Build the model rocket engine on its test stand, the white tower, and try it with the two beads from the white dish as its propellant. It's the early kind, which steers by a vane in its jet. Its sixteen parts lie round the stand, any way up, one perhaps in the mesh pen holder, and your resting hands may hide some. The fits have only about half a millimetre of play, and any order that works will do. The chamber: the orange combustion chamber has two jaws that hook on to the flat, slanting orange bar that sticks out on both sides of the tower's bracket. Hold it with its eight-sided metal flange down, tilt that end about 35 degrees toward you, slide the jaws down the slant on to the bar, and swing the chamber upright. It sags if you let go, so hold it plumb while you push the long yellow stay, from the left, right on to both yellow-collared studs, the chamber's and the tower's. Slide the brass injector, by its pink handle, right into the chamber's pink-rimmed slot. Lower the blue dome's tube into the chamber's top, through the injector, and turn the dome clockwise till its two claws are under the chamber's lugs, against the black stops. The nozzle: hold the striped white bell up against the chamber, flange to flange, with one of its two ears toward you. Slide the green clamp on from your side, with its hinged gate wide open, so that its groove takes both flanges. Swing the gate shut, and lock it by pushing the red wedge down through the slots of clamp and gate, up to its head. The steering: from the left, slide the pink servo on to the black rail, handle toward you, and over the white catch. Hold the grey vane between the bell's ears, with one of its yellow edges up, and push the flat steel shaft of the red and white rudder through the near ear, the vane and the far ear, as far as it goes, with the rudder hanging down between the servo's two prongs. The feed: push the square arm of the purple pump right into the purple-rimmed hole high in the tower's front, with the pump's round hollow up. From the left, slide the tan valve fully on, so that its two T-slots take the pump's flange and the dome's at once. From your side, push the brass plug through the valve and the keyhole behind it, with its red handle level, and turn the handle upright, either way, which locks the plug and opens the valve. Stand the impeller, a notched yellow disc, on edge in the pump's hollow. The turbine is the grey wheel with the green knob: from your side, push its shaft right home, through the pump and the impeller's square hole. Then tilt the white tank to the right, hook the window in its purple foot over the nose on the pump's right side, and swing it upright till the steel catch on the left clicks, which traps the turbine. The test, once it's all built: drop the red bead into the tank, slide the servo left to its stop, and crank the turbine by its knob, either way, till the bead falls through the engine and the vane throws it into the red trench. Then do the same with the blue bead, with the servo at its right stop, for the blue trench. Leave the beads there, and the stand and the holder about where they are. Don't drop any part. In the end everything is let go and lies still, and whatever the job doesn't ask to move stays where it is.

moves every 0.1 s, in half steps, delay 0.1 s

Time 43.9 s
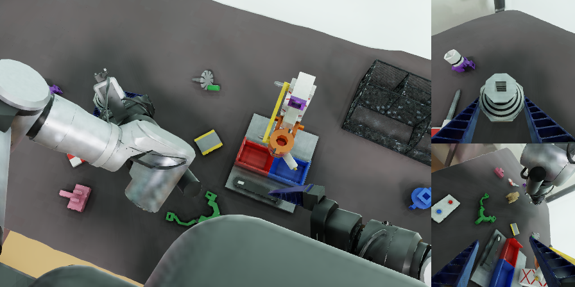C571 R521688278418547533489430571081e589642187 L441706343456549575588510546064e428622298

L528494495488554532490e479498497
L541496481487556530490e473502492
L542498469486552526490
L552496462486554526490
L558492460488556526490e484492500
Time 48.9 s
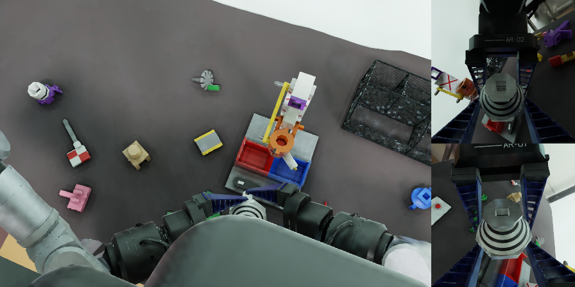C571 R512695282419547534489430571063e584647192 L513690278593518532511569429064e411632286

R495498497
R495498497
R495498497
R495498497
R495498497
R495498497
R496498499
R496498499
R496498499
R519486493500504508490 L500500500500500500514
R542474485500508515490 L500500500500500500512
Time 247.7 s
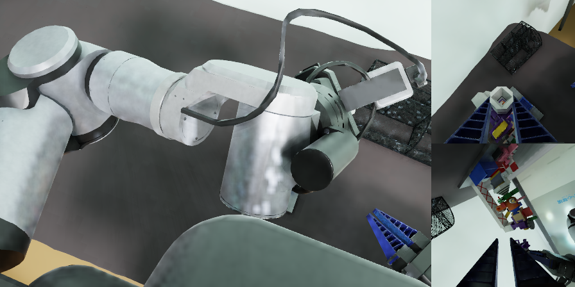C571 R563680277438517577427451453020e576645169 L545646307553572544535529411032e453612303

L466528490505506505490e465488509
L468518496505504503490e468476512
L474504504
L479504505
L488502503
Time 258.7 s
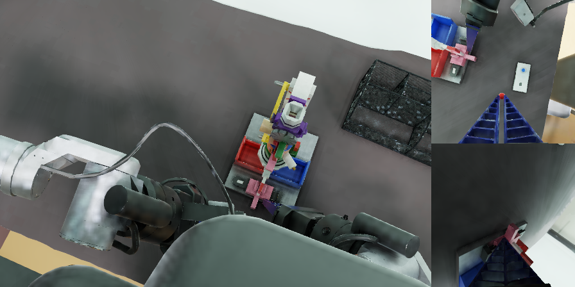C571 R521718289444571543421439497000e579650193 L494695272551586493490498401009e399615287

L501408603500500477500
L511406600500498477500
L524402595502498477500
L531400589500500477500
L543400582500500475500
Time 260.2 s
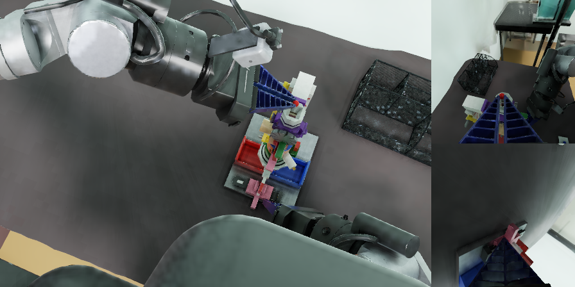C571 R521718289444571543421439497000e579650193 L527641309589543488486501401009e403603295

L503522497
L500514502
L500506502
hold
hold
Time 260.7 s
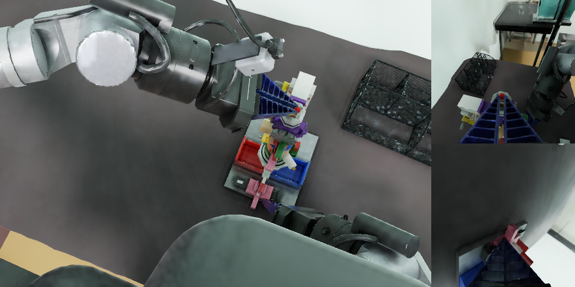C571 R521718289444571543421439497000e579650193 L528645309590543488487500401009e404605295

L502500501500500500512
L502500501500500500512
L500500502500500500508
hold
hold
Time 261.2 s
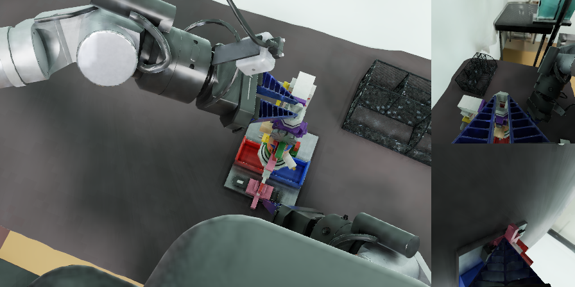C571 R521718289444571543421439497000e579650193 L528645309590543488487500401020e404605295

hold
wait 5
R494500501
R489500505
R487498505
R488500503
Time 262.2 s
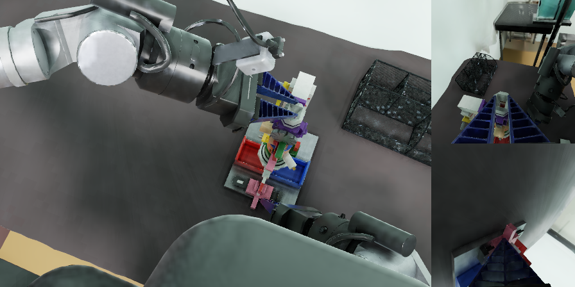C571 R520718290444571543421439497000e578650194 L528645309590543488487500401020e404605295

R490500502
R490500502
R490502502
R490502502
R496500501
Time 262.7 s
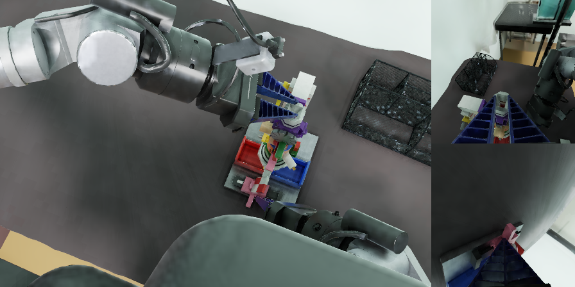C571 R518718291444571543421439497000e577651195 L528645309590543488487500401020e404605295

hold
hold
hold
R508490492 L492488500
R517478485 L484478502
R524470471499500511500 L472470497503502503500
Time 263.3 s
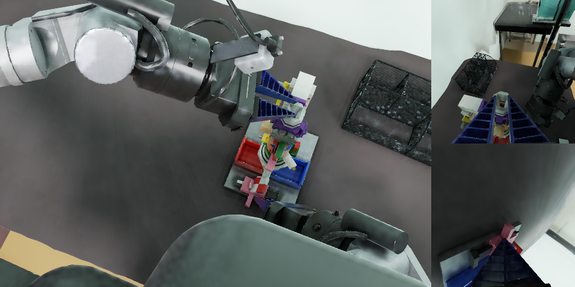C571 R518716290444571543421439497000e578650194 L527643309590542488487500401020e403604294

R523464461499500521500 L466468486504504507500
R533440461498500533522 L455500462502508510508
R534412464497500544522 L446534442503510512508
R543392489495502545514 L442570428502508514500
R538384505493502545500 L448582425503508514500e465510468
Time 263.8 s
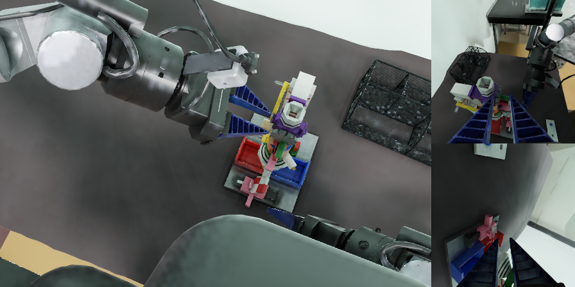C571 R524695280422548540447415499021e587643187 L515646299585551484481502402027e395599289

R534380528493500539500 L451592420502510514500e471524468
R529384542492500535500 L456590423501508512500
R516400554493500529500e502506547 L458594426501506510500
R506424554493500520500e494510551 L460598425501508510500
R493446553496502516500 L465600426499508511500
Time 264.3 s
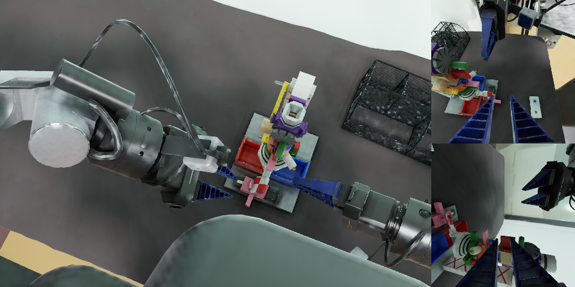C571 R529669289411526537474404505021e590641193 L504669282578560481474503404027e390603283

R486466549497502511500 L469600427498508509500
R475488531498500507500 L474602430500506508500e496564470
R471502518 L475602434501506510500e502570467
R474508511 L483590442499506511500
R478506510 L489578455498504509500
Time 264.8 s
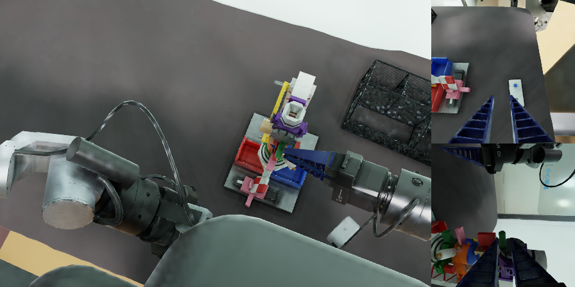C571 R523664298409520537481402507021e588643202 L497695265571567476467502406027e389617277

R489504505 L496562468500504506500
L500554475500504506500
L506540484
L507532486501502504500
L510524489
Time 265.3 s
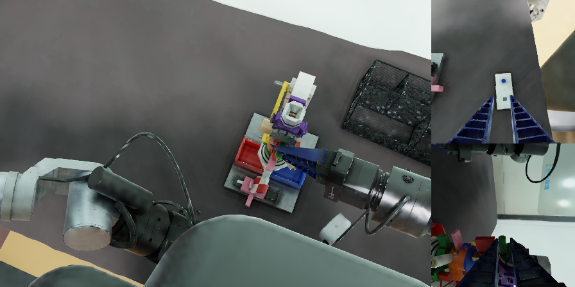C571 R521664299409520537481402507021e587644203 L497709258567570474464500407027e393627273

L513518493
L505510497
L501504498
hold
hold
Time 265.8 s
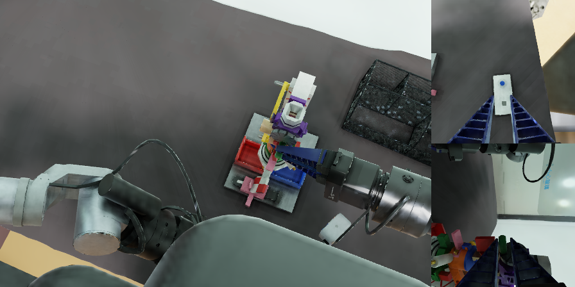C571 R521664299409520537481402507021e587644203 L499712257566571474463500407027e395631272

hold
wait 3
R500500500500500498486
R500500500500500498486
R500496498500500500494
R500496498
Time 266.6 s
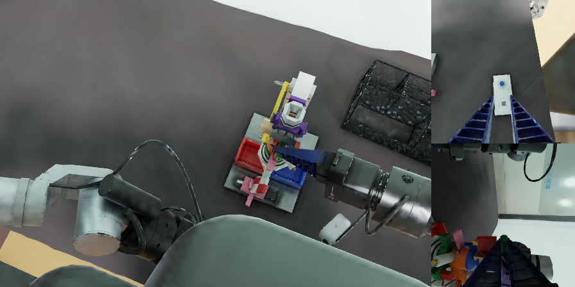C571 R521665299410521538481402508010e587644203 L499712257566571474463500407027e395631272

hold
hold
R500498500500500500504
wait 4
R492498502500500500506
R487498505
R485494506
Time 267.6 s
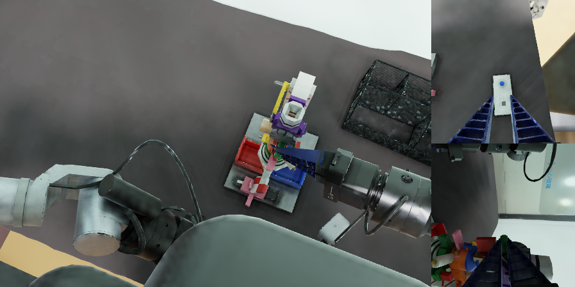C571 R521665299410522538480402509010e587644203 L499712257566571474463500407027e395631272

R483492506
R485488506
R487486505
R491484504
R494482501
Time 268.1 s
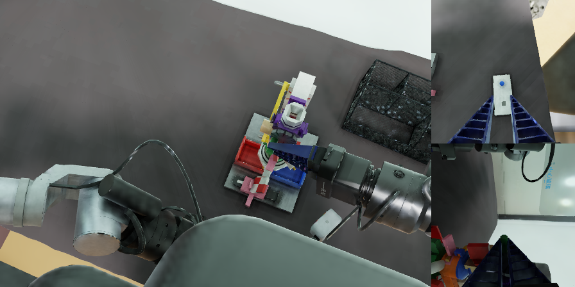C571 R518663301410521538481402509011e587644204 L499712257566571474463500407027e395631272

R498484500
R502486500
R504484499
R506484499
R510486498
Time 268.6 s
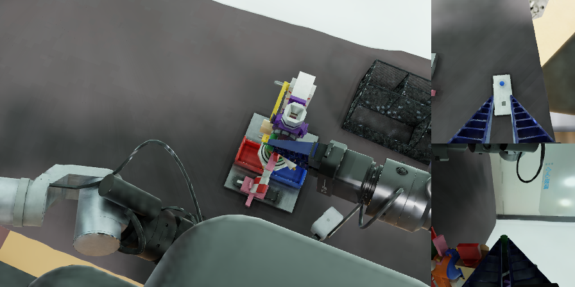C571 R518659300410521538480402509011e589643204 L499712257566571474463500407027e395631272

R512488497
R513492495
R515494494
R515498494
R515502494
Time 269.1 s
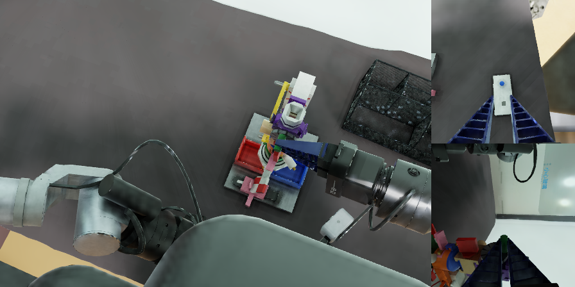C571 R520657299410521537480402508011e590642203 L499712257566571474463500407027e395631272

R515506494
R515508494
R511512495
R510514498
R508514498
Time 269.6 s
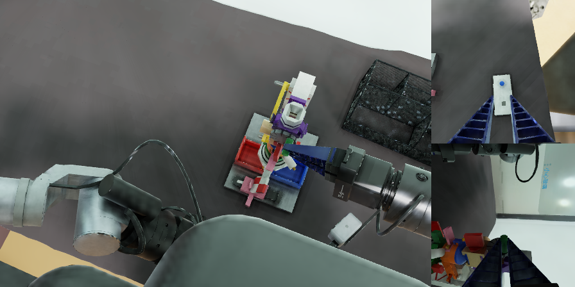C571 R524658298410521538480402508010e590642201 L499712257566571474463500407027e395631272

R504512499
R500510500e487512499
R498510500e485512500
R498510500
R498508500
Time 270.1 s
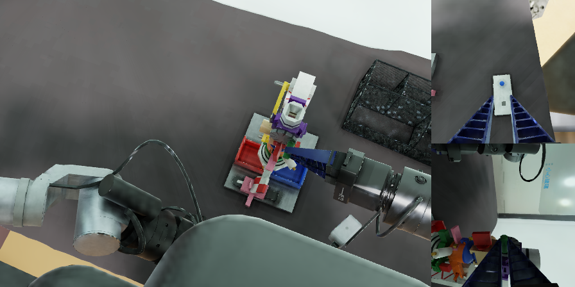C571 R524661298410521538480402508010e589643201 L499712257566571474463500407027e395631272

R498506500
hold
hold
hold
hold
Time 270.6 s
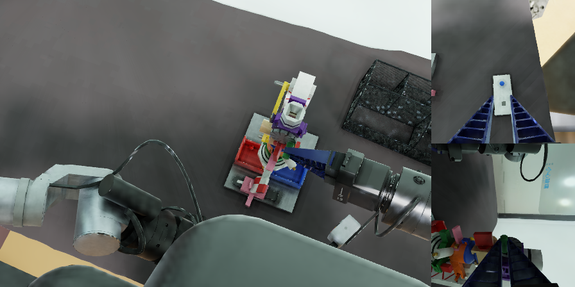C571 R524662298410521538480402508010e588643201 L499712257566571474463500407027e395631272

hold
hold
hold
hold
hold
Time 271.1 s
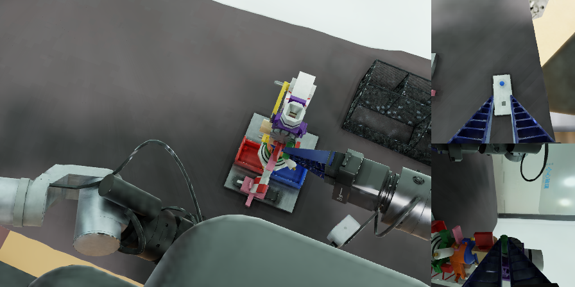C571 R524662298410521538481402508010e588644201 L499712257566571474463500407027e395631272

hold
hold
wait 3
L509512496
L519522493
L518520491
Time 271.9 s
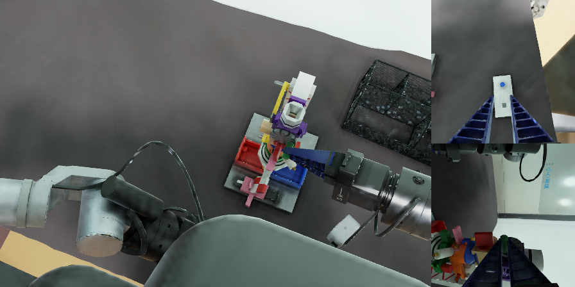C571 R524662298410521538481402508011e588644201 L501714257566571474463500407027e396633272

L513516495
L511514495
L511512495
L509510496
L507508496
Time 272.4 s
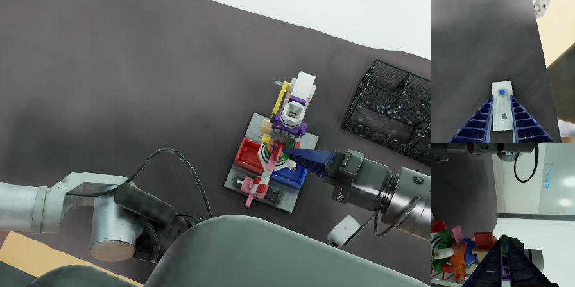C571 R524662298410521538481402508011e588644201 L504718255566571474463500407027e400637271

L507508496
L509510496
L507508496
L503504497500500500480
L502502500500500500480
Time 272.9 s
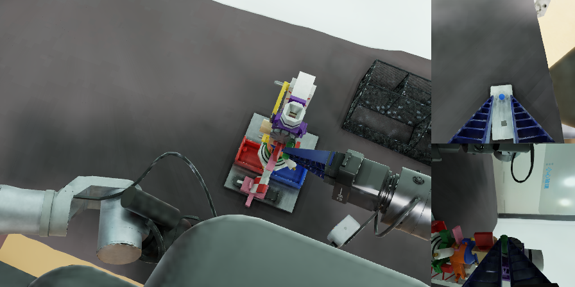C571 R524662298410521538481402508011e588644201 L506720254566571474463500407017e402639270

L500502500498500500491
hold
hold
hold
hold
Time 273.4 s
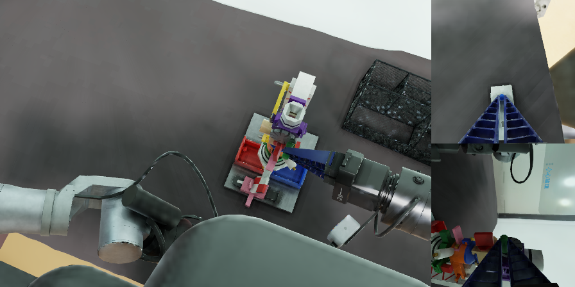C571 R524662298410521538481402508011e588644201 L506720254566570474463499407009e402639271

L500486500
L500470500
L504448501
L504438501
L518416512499494496500
L529398524497488495500
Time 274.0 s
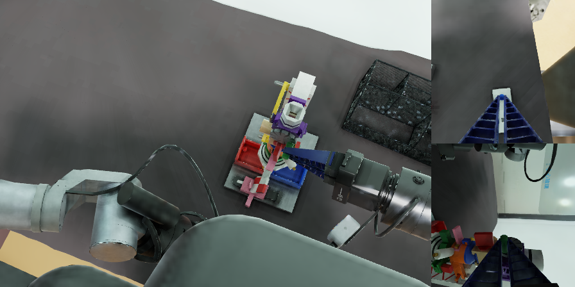C571 R524662298410521538481402508011e588644201 L506710255566571474465498406009e400636272

L537386540497486495500
L538384550497486495500
L538382560499488494500
L537386565499488496500
L537388571503486495500
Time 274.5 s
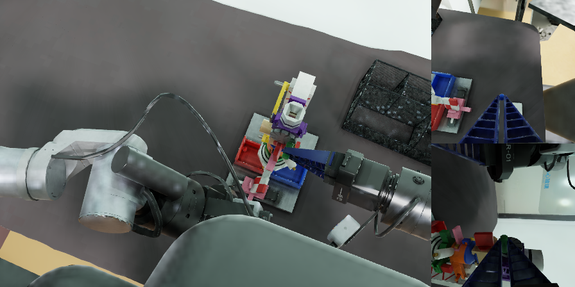C571 R524662298410521538481402508011e588644201 L515682266570568479478494403009e401629280

L535392574503486495500
L534394576501486498500
L533396582503484497500
L532402587505482497500
L531408589505480497500
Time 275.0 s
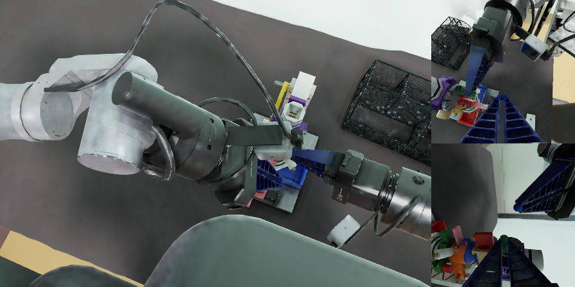C571 R524662298410521538481402508011e588644201 L523655286574567490492494401009e409619293

L527422584505482497500
L524436577505484497500
L512466565505484497500
L507486554505484497500
L502510531503488497500e500518494
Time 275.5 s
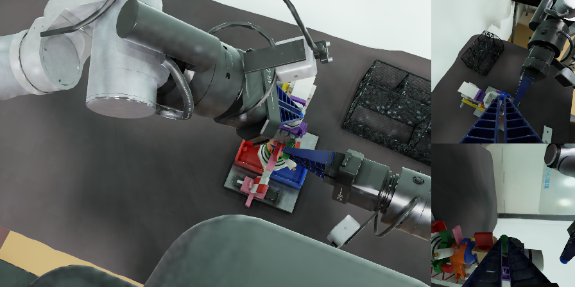C571 R524662298410521538481402508011e588644201 L528640306576565505508499400009e415612298

L498524515503494497500e495526489
L498526500
L501520496
L502510493
L501502496
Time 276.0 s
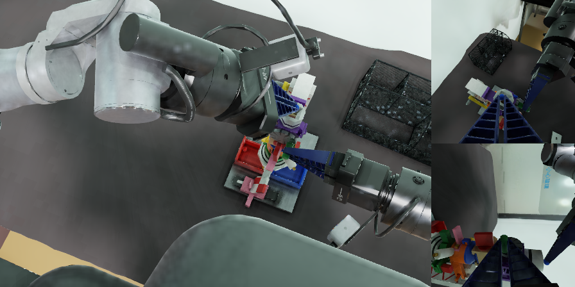C571 R524662298410521538481402508011e588644201 L528645310576564510513501401009e414616297

L501498498
L501498498
hold
hold
L501498498
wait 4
L500498500500500500512
L500498500500500500512
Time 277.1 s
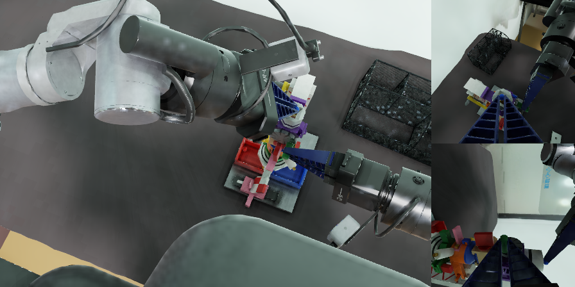C571 R524662298410521538481402508011e588644201 L528645309576564510512501401011e414616297

L500500500500500500507
L500498500
L493486498
L487474497
L469472493505500497500
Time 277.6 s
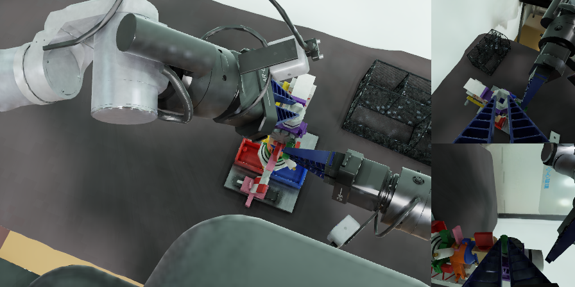C571 R524662298410521538481402508011e588644201 L527643309576564509512500401019e412616296

L455476487511500493500
L441524470519504493481
L432562460527506491481
L433600447524508496493
L440614449525508500500
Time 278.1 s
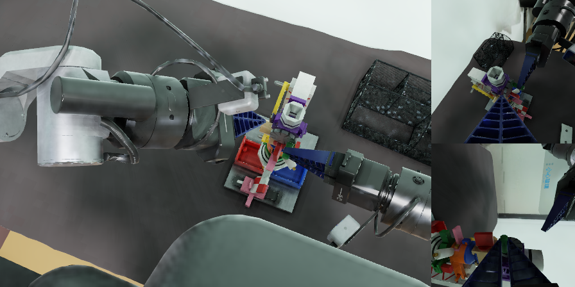C571 R524662298410521538481402508010e588644201 L515648303581555518509518402000e395616283

L448624451524508504500
L457628453524510506500
L467632459525510508500
L470638464523508511500
L480638470526512512500
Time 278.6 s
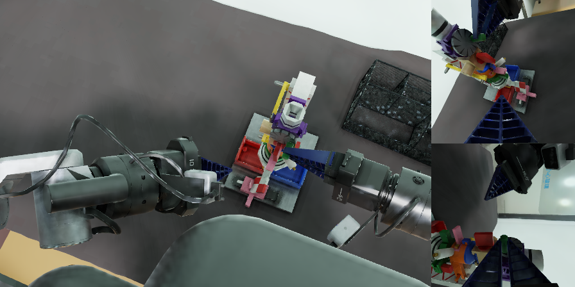C571 R524662298410521538481402508010e588644201 L504679293582552525499545411000e386628259

L487640474529514515500
L500624484529512517500
L510610491527512518500
L523580500523512517500e543542506
L529560507518512516500e540532521
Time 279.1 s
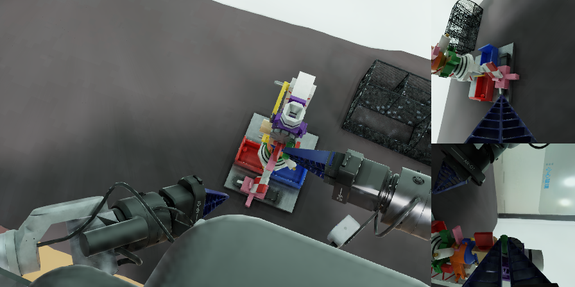C571 R524662298410521538481402508010e588644201 L505709289578555530481567428000e393642247

L532536511513510509500
L526530512505504505500
L519522512
L517518508
L509510504
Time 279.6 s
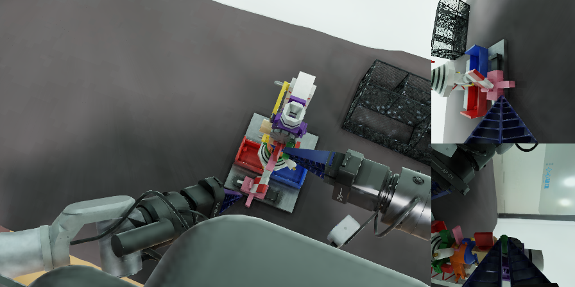C571 R524662298410521538481402508010e588644201 L512717292576557531473571435000e401648251

L502504500
L498504499
L498504499
L498504499
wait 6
L508500498
L515500494
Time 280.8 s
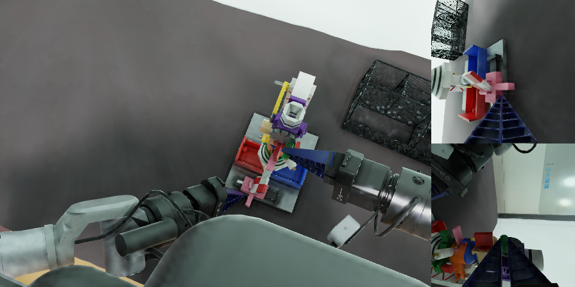C571 R524662298410521538481402508010e588644201 L513718292576557530473571435000e403649251

L519498493
L517500494
L512500497
L510500498
L512498497
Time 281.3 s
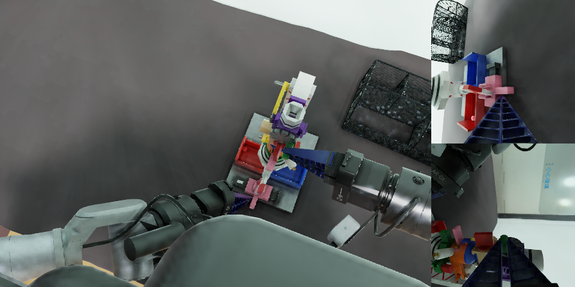C571 R524662298410521538481402508010e588644201 L516718290576557530473571435000e405650250

L514498497
L514498497
L512500497
L511500495
L508500498
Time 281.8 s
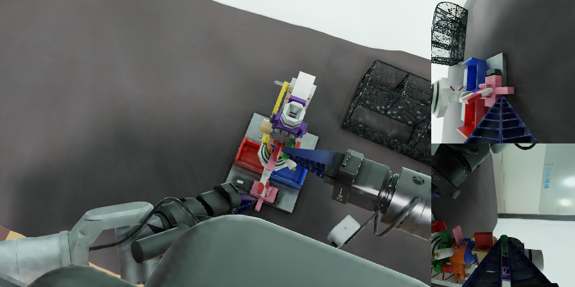C571 R524662298410521538481402508010e588644201 L519718289576557530473571435000e407651249

L504498499
hold
hold
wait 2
L491490496
L480482493
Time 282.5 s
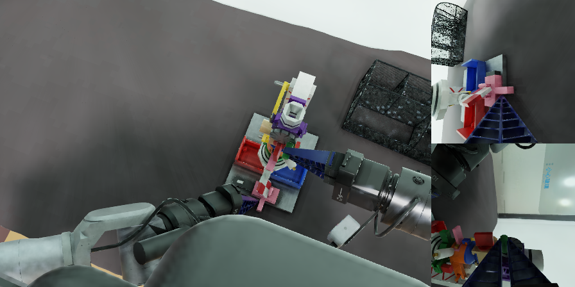C571 R524662298410521538481402508010e588644201 L519717289576557530473571435000e407651249

L471480493492496500500
L472478497481490499500
L473472509468482498500
L474470519460478498500
L480462536456472497500
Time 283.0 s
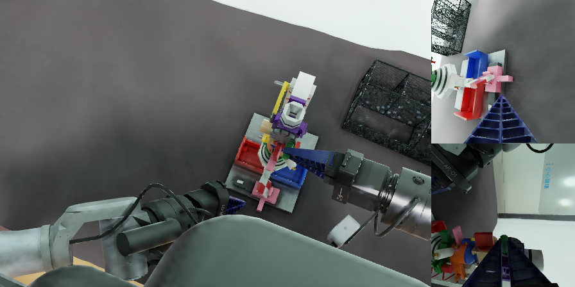C571 R524662298410521538481402508010e588644201 L512712288574562526480557420000e401647253

L480460544450468496500
L484458550450466496500
L485462553451464500500
L489466546455466501500e507468558
L491470546461468502500e508472549
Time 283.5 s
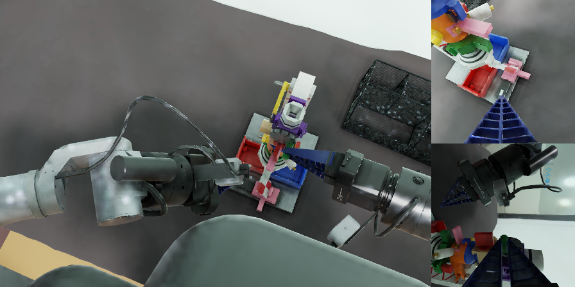C571 R524662298410521538481402508010e588644201 L508703297568571515510512401000e399639267

L490482535468474504500
L493486529474476503500
L494492518480480503500
L497496513482484502500
L501498506490492501500
